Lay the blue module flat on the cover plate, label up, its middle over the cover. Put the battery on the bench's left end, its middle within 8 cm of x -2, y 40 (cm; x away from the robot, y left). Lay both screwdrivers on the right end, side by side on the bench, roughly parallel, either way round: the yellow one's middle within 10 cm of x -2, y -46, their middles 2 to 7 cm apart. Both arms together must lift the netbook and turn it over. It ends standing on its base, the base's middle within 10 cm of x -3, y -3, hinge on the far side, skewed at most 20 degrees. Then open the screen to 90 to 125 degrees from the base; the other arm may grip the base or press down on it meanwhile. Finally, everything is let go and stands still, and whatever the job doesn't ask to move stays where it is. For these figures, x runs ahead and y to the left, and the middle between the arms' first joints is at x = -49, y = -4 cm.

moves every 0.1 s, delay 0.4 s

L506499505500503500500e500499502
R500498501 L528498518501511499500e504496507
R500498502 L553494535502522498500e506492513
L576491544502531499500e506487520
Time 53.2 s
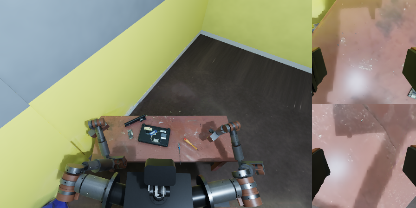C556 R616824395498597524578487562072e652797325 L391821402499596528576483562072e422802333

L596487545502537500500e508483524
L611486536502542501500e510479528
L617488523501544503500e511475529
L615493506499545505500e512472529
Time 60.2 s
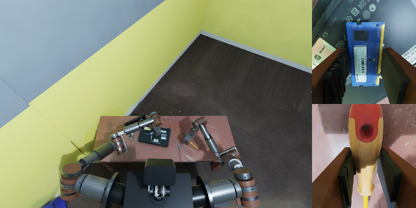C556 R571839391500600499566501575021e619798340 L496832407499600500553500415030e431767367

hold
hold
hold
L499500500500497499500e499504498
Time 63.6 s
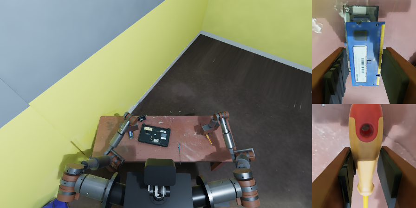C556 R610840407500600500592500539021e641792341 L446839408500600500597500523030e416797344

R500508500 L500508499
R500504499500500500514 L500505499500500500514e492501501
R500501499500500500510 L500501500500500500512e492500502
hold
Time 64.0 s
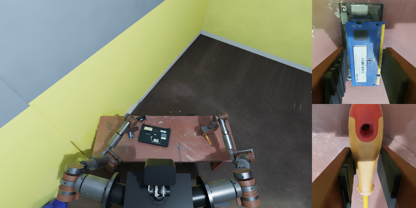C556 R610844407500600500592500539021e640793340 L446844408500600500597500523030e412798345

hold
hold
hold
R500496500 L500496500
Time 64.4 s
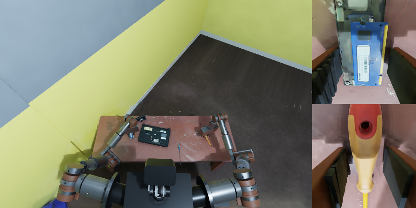C556 R610845407500600499592500539032e640794339 L446845407500600500597501523042e410798345

R500491500 L500491500
R500490501 L500489500
R500490501 L500490500
R500489500 L501490501e492496507
R500489501 L501490501e491496508
R500490501501500500521 L498489501500501500515
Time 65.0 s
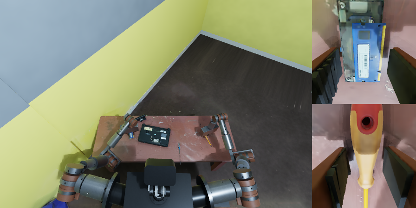C556 R610843406500600499592500539032e640793340 L446842408499600500597501523042e410798346

R500490500500500500521 L499489500500500500515
R500489500500500500524 L500490500501500500518
R500489501501500500520 L501490501501500500515
R500494501 L501494501e496496505
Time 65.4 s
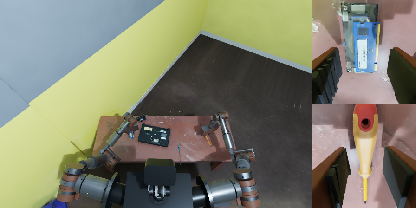C556 R610839406500600499592500539048e641792341 L446838408500600500597500523054e409796348

Le494498504
hold
hold
hold
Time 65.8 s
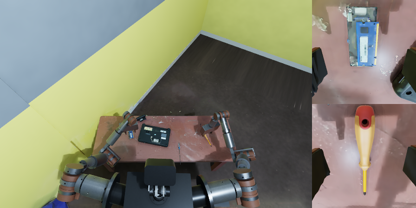C556 R610835406500600500592500539073e641791342 L446834407500600500597500523071e409795349

L500499503499503500500e501497503
L501497510498511502500e504489511
L502493518498519504500e508482519
L503490522498521504500e510477522
L502490520497519504500e509478520
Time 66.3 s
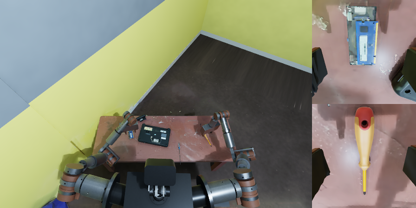C556 R610835406500600500592500539073e641791342 L446834408499600500598501521071e408793352

L501493513498512503500e506484513
L500496505499504501500e502494505
hold
hold
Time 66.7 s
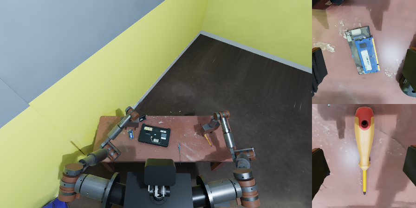C556 R610835406500600500592500539073e641791342 L446831416492600497599507491071e411787358

hold
hold
L501500501500502499500e500500500
L502501504500505499500e500498502
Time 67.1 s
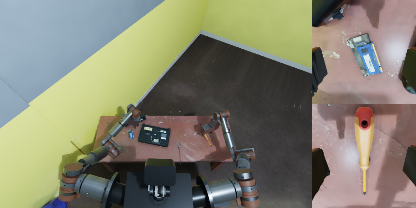C556 R610835406500600500592500539073e641791342 L446830418491600496599508488071e412784361

L503501508500509499500e501495504
L504500512500514499500e502492506
L504500515499518498500e503489508
L505500517499520498500e503487509
L506499518500521498500e503486510
L505499519500523497500e503486510
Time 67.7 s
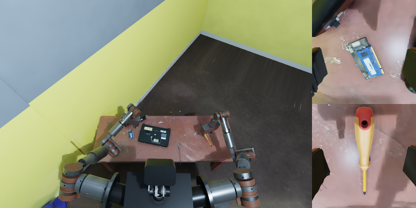C556 R610835406500600500592500539073e641791342 L447830421492600497596507474071e413782362

L504499519500523497500e503485510
L504499518500522498500e503484510
L503498517500522498500e504485509
L503498516501520498500e503486508
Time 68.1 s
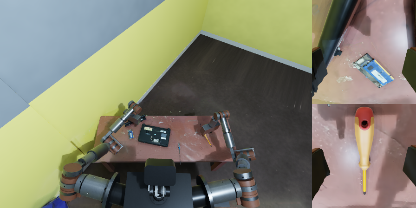C556 R610835406500600500592500539073e641791342 L450831428495600498582503443071e414776366

L503498514501517498500e502488507
L501498511501514499500e502489505
L501499508501510499500e502493504
L500500505500506499500e501495502
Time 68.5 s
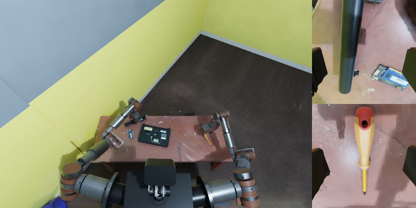C556 R610835406500600500592500539073e641791342 L452830436498600499559500419071e415770370

Le501497501
hold
hold
hold
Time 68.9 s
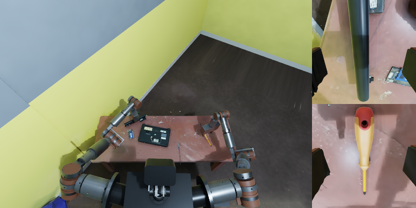C556 R610835406500600500592500539073e641791342 L452830439499600500545501411071e416767371

hold
R496501499499501500500e498501501
R484503495499503500500e491503501
R469506491499506500500e483506501
R456507486498508500500e476507502
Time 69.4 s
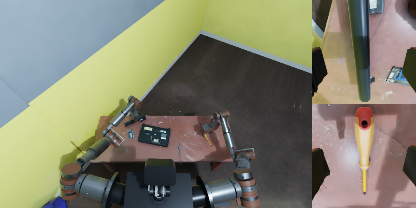C556 R610835406500600500592500539073e640791342 L452830439499600500545500411071e416766372

R446505483498509500500e470507502
R440503480499510500500e466507502
R437501477500510500500e464507500
R437498476501510500500e463505500
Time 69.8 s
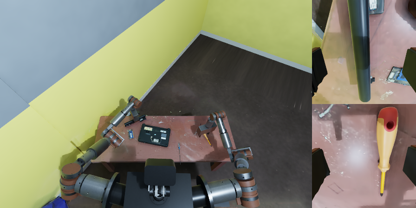C556 R598837403500600497595501530073e634793343 L452830439499600500545500411071e416766372

R440495476501510500500e464503500
R447494477501509501500e468501500
R456493480502507501500e473500499
R468494485502505500500e479500499
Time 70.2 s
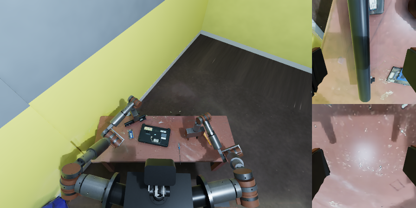C556 R572838394501600497599500512073e620795344 L452830439499600500545500411071e416766372

R481496491e487499500
R492498497e495499500
hold
hold
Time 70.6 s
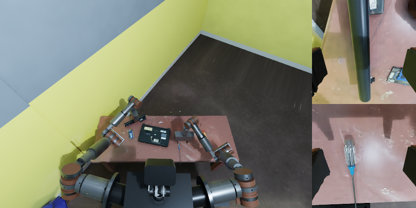C556 R553835385500600499600500500073e609796344 L452830439499600500545500411071e416766372

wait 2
R500504499500500500495 L500504500500499500495
R500509497500499500495 L500508501500498500495
R499510497500499500490 L499510501500498500493
R499510497500499500490 L499510501500498500494
R500511497500499500490 L499510500500498500494
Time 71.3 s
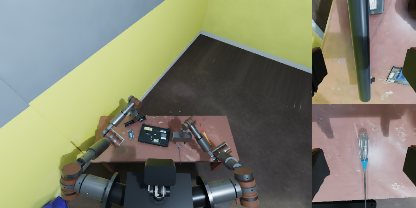C556 R551834385500600500600500500070e606796343 L452830440500600500545500411068e416766372

R500511497500499500490 L499510500500498500495
R500510498499499500490 L499510501
R500510498499499500490 L499510501e497497503
R500510499500499500490 L500510500e496497503
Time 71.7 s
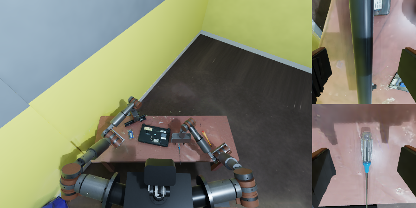C556 R550839384499600500600501502056e607797342 L452834440500600500547500412060e417767371

R500510499500500500493 L499510500
R500509499 L499509500
R501509499 L499508499
R500505500500500499495 L500504499500500501495
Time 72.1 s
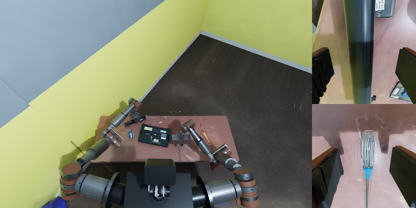C556 R550843383499600500600501503042e607798340 L453839440501600500548500412058e416767371

R500501500500499499495 L500501500500500501495
R500500500500500500490 L500500500500500500490
R500500500500500500490 L500500500500500500490
R500500500500500500490 L500500500500499500490
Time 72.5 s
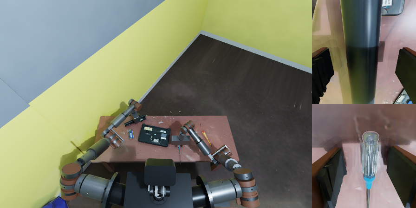C556 R550846383500600500600500503037e608799339 L452842440500600500549500413055e416767371

R500500500500500500490 L500500500500499500490
R500500500500500500490 L500500500500500500490
R500500500500500500490 L500500500500500500490
R500500500500500500492 L500500500500500500490
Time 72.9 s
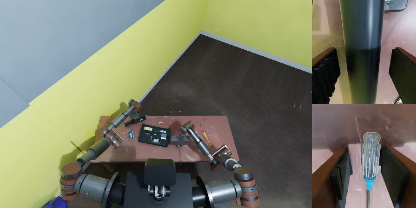C556 R550846383500600500600500503024e608799339 L451842440500600500549500413041e416767371

R500500500500500500493 L500500500500500500490
R500500500500500500495 L500500500500500500490
R500500500500500500495 L500500500500500500490
R500500500500500500505 L500500500500500500495
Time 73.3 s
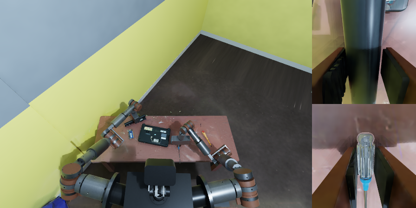C556 R550846383500600500600500503014e608799339 L451842440499600500549501413026e416767371

L500500500500500500495
R500495500 L500495500500500500495
R500490500 L500490500500500500505
R500489500 L500488501
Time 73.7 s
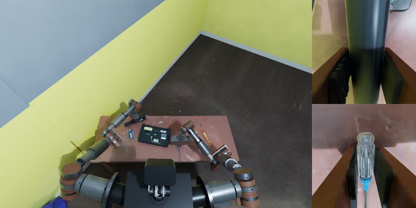C556 R550846383500600500600500503014e608799339 L451842440499600500549501413025e416767371

R500488500 L500488501
R500488500 L500489501
R499489501 L500489500
R499488501 L500488500e494495504
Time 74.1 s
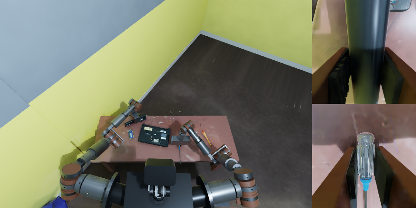C556 R550844383501600499600499503014e607799340 L452839440499600500549500413025e416767371

R500488501 L501488501e494494505
R500493501 L499493501
hold
hold
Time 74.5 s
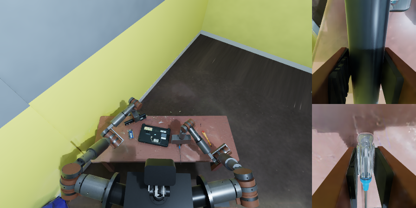C556 R551839383501600499600499503014e607798341 L453834440500600500549500413025e415766372

hold
hold
L498501500500501499500e498501500
L492503499500505499500e491505499
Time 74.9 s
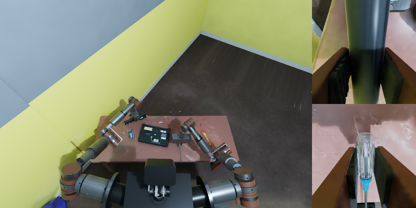C556 R551837383501600500600499503014e607797342 L452833440500600500549500413025e413766373

L483505496499510499500e482511497
L474507493500515498500e473517494
L467507490500518498500e464522490
L461508485500521498500e460522488
L457507481501524499500e455524484
L455505477502526500500e452522481
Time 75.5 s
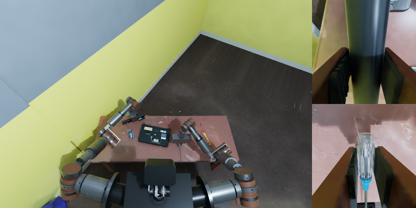C556 R551837383501600500600499503014e607797342 L446834439502600500534500406025e406770371

L455504473501528500500e452519478
L455501470501529501500e453515477
L458499468501528502500e455511476
L463498467501527502500e459508477
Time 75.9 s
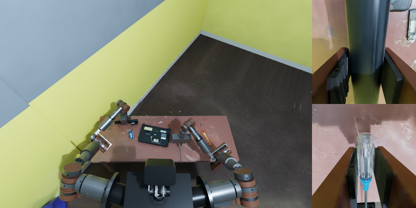C556 R551837383501600500600499503014e607797342 L429836431504600500497500400025e388779365

L469496470501524502500e464505479
L475496474500520502500e471502483
L482497480500515502500e479500488
L489498488500508501500e488500493
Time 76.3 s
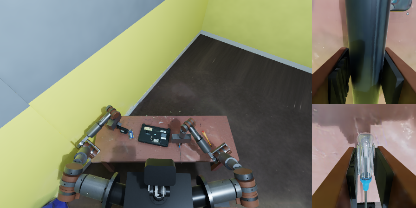C556 R551837383501600500600499503014e607797342 L411835417502600500454501411025e369784357

L496499495500503500500e496500497
hold
hold
hold
